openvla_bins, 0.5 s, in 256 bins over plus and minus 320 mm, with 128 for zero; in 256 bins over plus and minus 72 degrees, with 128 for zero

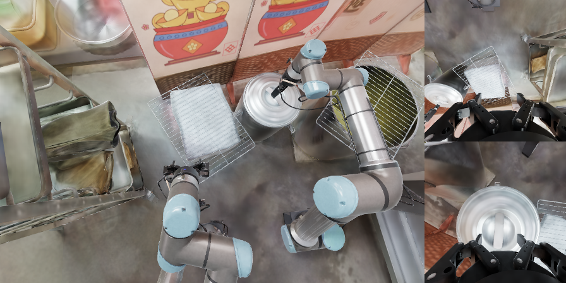R 338 -253 957, -6 22 97, -74 64 -19, 88. L -89 75 683, -9 -27 96, -99 7 -7, 88. Camera 1302, 6 -22 -97

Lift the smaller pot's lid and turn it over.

127 129 133 128 129 132 196 136 125 123 132 146 122 255
